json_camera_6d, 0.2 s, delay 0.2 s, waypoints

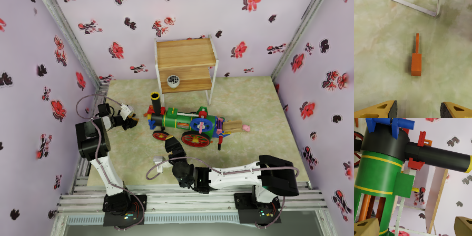R -19 96 798, -30 -76 58, -25 -52 -81, 60. L -239 -2 1088, 70 -17 70, 60 68 -43, 37. Camera 961, -2 -53 -85
{"right": {"position": [-0.019, 0.096, 0.798], "rotation": [-0.919, 0.392, 0.035, -0.254, -0.522, -0.814], "gripper": 0.060}, "left": {"position": [-0.239, -0.002, 1.088], "rotation": [0.399, -0.717, -0.572, 0.596, 0.677, -0.433], "gripper": 0.037}}

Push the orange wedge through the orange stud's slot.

{"right": {"position": [-0.019, 0.096, 0.798], "rotation": [-0.919, 0.392, 0.040, -0.257, -0.521, -0.814], "gripper": 0.061}, "left": {"position": [-0.240, -0.007, 1.086], "rotation": [0.389, -0.706, -0.591, 0.583, 0.686, -0.436], "gripper": 0.036}}
